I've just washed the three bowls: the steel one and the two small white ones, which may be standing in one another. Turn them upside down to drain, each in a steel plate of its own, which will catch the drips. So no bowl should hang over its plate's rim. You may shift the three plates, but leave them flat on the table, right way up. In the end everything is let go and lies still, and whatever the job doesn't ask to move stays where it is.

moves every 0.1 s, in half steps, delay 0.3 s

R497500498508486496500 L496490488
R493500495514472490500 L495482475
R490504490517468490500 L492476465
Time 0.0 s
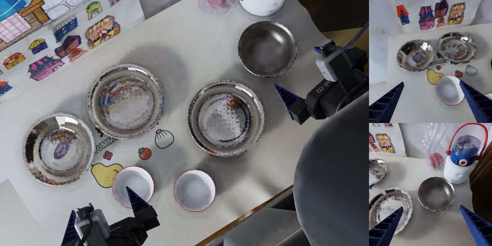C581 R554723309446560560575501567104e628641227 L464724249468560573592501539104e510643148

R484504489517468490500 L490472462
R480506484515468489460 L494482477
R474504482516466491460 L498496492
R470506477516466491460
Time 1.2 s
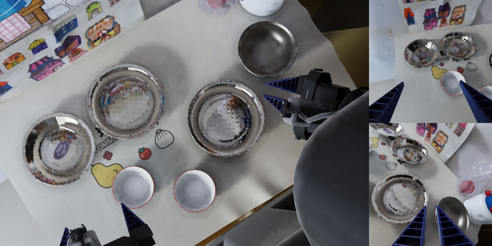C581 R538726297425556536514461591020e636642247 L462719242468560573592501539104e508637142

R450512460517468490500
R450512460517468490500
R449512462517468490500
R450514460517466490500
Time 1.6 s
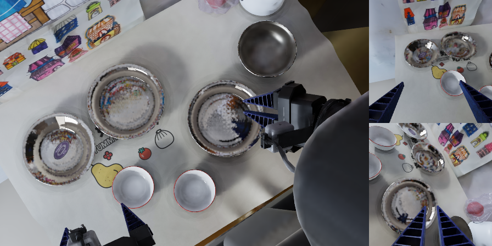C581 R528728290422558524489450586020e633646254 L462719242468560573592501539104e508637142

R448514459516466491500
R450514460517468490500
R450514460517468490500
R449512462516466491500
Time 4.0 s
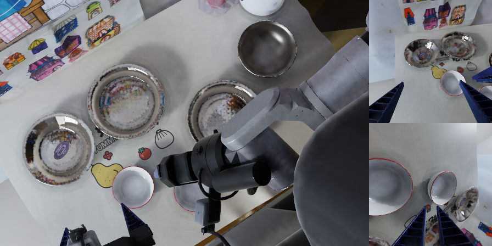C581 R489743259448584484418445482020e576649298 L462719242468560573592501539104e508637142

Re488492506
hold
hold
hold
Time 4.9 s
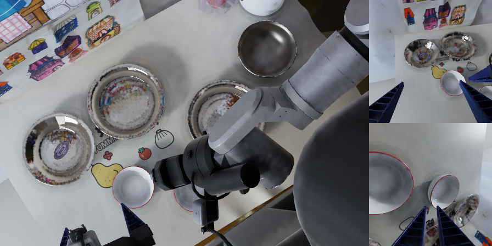C581 R487745258451585483419448473020e569647298 L462719242468560573592501539104e508637142

R494518498
R497512498
R500508500
R501506498500500500479
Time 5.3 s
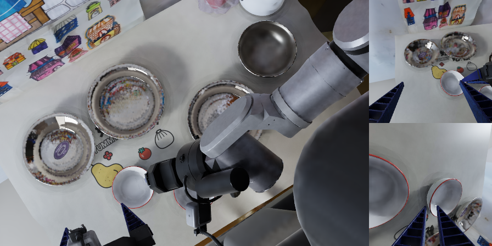C581 R484749257451586483419448473020e566649295 L462719242468560573592501539104e508637142

R501504498500500500479
R501502498500500500493
hold
hold
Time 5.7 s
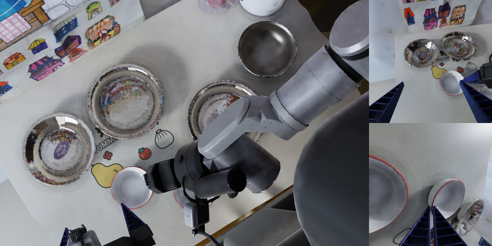C581 R484751257451586484419448473004e565649293 L462719242468560573592501539104e508637142

hold
R500482500 L503492502506500485500
R500464500 L505486503512500469500
R497454498484506509498 L503484509514502469500
R497456493470510516498 L509486511514502469500
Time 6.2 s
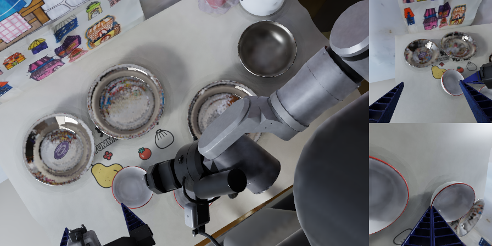C581 R484751257451586484419448473002e566649294 L462719242470560574592497540104e506636142

R506462499465512515498e549492531 L512488511516504467500
R507462497465512515498e546492525 L514490512516504467500
R508464503468510514498 L515492513513502468500
R510466502465510515498 L520492516513502468500
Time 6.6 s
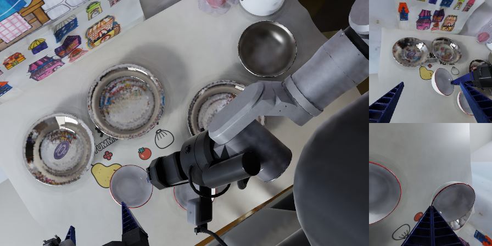C581 R484742256444579474422440485002e572648299 L464716243485558580588470538104e487631138

R511468505465512515498 L522492518514502466500
R515472510466514513498 L521494515514504466500
R514472512465512515498 L523494516514504469500
R514472515467512516498 L522496518514502469500
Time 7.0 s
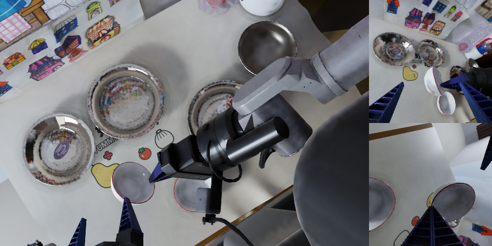C581 R486734256434563460429430507002e582647303 L468713246499550586576444533104e466626142

R514474515468514514498 L524496519513502468500
R515476513466514513498 L522494518513504468500
R513476514466512513498 L522494518516504467500
R513476514468512514498 L521496519514502469500
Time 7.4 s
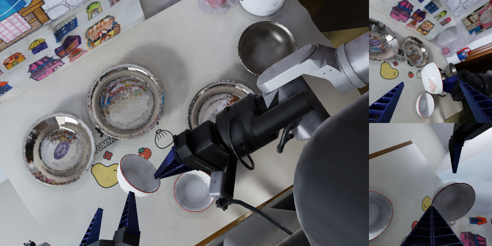C581 R489727257423543452439427531002e589648301 L473712249512539591559423525104e454627151

R510474510467512516498 L521496519513502468500
R510474510465512515498 L519494518516502467500
R506476509469512513498 L516494516513502470500
R503482507476510510498 L513496514510502475500
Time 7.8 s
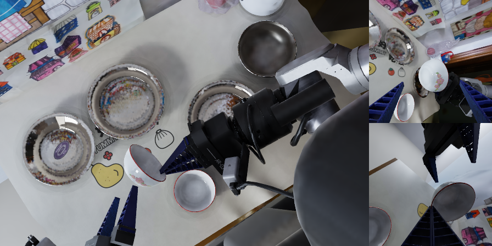C581 R491721259416521451451432554002e592651298 L477710253521525595536408516104e451632159

R502484504480508508498 L509496511509500480500
R501486503483506507498 L509498508507500486500
R499490502487504505498 L505498506505502489500
R498492503489504505498 L503496507505502489500
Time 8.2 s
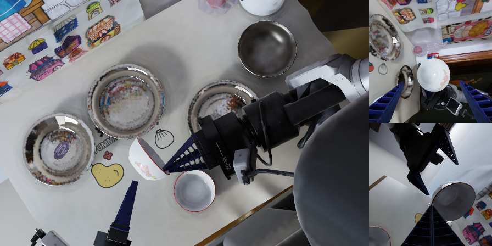C581 R493716260411503454462441571002e592654292 L480708256525511596515401507104e452639165

R499490502489504505498 L505496506507500490500
R499490502489504505498 L505498506507500490500
R499490502489506505498 L505498506505502489500
R499494502493504503498 L502498504
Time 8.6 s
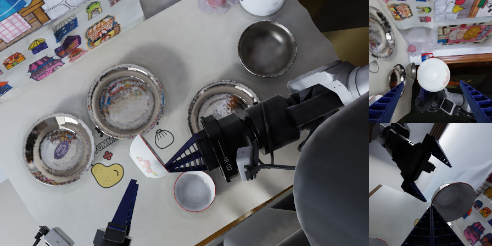C581 R492714259410495457466447578002e590656289 L481708256526504596506400503104e454643168

hold
hold
hold
hold
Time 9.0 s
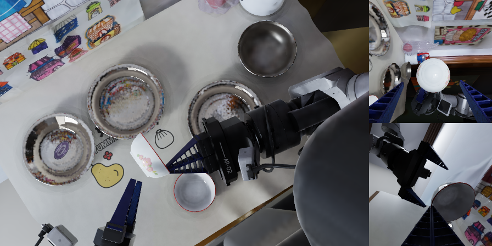C581 R493712259409490460469451581002e589658286 L481707257527500596500400500104e456645170

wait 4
L516496519498494503500
L531492536495488507500
L529490535497492501500
L523494530
L512500525
L508498520
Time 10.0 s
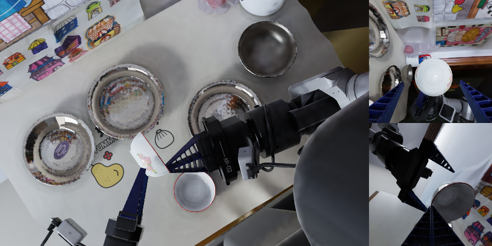C581 R492712260409490460469451581002e589657286 L486707262523502597503400502104e457645168

L505500513
L503498509
L499498504502500501467
L498500503502500501467
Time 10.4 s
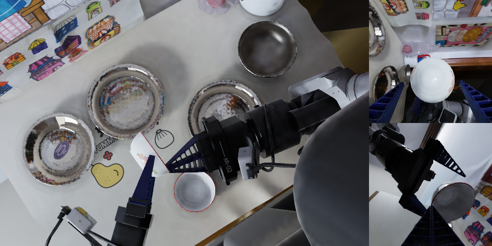C581 R492712260409490460469451581002e589657286 L489707266522502597502400502104e458647169

L499502502500500500481
L500500500500500500488
L500500500500500500488
L500500500500500500488
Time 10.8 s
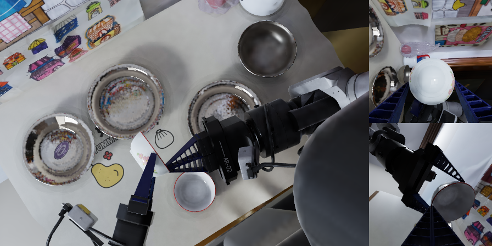C581 R492712260409490460469451581002e589657286 L489706267522502597502400501083e458647170

R500500500500500500514
R500500500500500500510
R500502500500500500506
hold
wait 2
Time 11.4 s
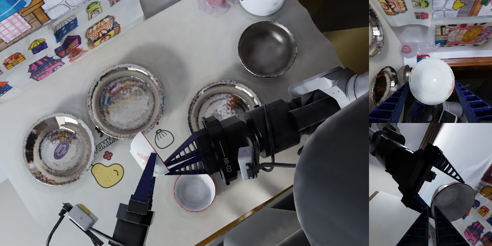C581 R492712260409490460470451582012e589657286 L489706267522502597502400501083e458647170

R514502507
R530504513
R545506516 L494502501489498512490
R551508518 L490504500480498525490
R534510511512494489500 L479500502478500528490
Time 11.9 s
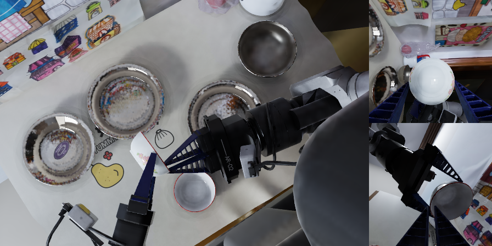C581 R494712261409490460470451582012e590657287 L489706267522502597502400501083e458647169

R513510499525488481500 L472504505479500527490
R503498492529484483500 L461510507481500528490
R506504487529484483500 L457516506479498530490
R508510488527486482505 L447520507479498530490
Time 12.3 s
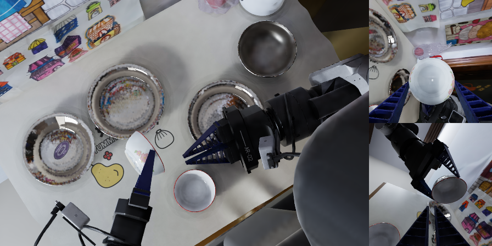C581 R502715264410498457465447577012e596654292 L486708267520520596521403516083e455641164

R509512487527486482505 L444522507479498527490
R512514486527486482500 L437526507478498528490
R515518486527486482500 L437528510479498527490
R510510490517490490500 L461516507490498515490
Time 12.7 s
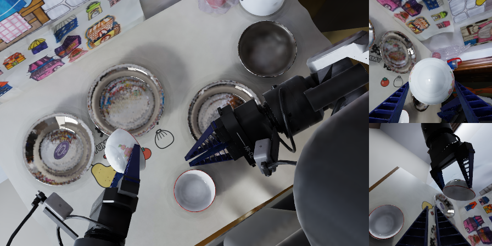C581 R503717263416521450449439560014e602645302 L476713269513539591541414531083e455637159

R508510491517490490500 L461518507489500516490
R516522491523488484500 L446534504481500524490
R510512490517490490500 L457520506489498516490
R510514490517490490500 L458522505487498518490
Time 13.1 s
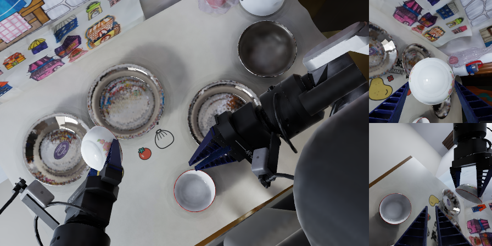C581 R506721261424539449437436545016e602640307 L466718270505552585555427541083e459640158

R517524490523488484500 L447534507482500526490
R511516491517492490500 L458522508489498516490
R512516489518490488500 L458524508487498518490
R518526488527486482500 L447540507479500527490
